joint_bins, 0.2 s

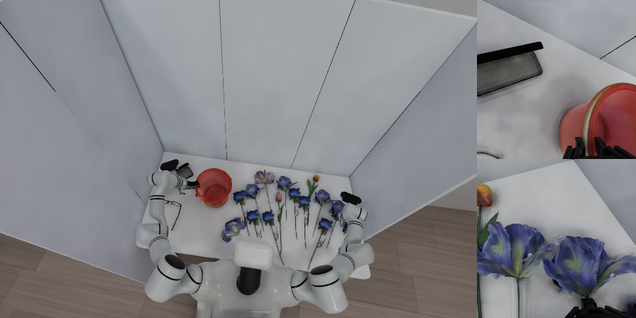R joints 30 88 -87 -33 -133 -56 181, 392 -503 20, 26 -11 -96, -40 -92 0, 1. L joints -40 -98 67 60 134 85 -189, 473 271 157, 35 -31 -89, 16 -91 38, 21. Camera -92 32 1361, 53 2 -85, 5 -100 1

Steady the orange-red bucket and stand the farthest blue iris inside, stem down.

128 127 128 127 128 127 128 0 128 128 128 128 128 128 128 0
